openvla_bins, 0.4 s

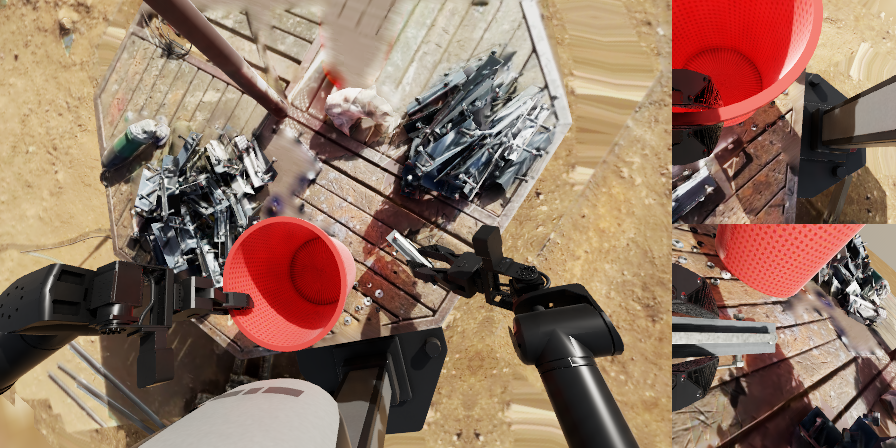R 191 80 752, -61 -18 78, 71 -57 42, 38. L -185 172 649, 52 29 80, -84 38 40, 8. Camera 850, -25 -6 -97

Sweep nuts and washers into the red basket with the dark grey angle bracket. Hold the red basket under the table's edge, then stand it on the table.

110 130 132 122 126 98 0 106 169 130 128 128 128 0
